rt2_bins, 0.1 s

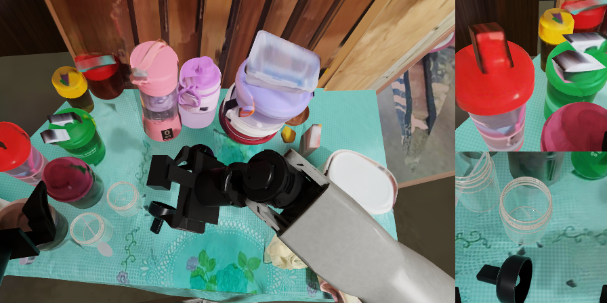R 426 24 155, 17 65 -74, 97 -23 3, 84. L 438 259 191, 92 2 -40, 2 -100 0, 89. Camera 309 18 646, 35 -20 -92, -13 -98 16

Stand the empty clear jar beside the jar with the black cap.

0 127 132 125 126 130 134 16 128 128 128 128 128 128 2
